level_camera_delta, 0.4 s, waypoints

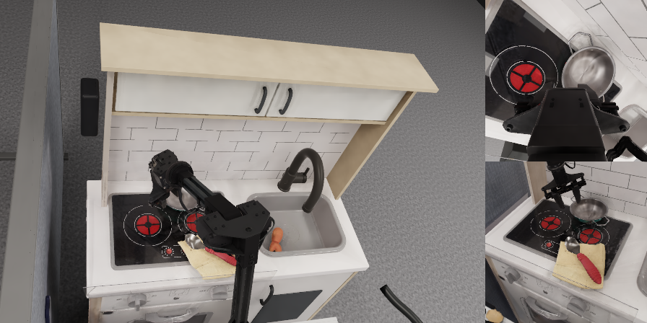R 50 815 595, 16 97 20, 61 -25 75, 34. Camera 885, 20 73 66, 97 -26 0

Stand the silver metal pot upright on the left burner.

R502537508500500499501
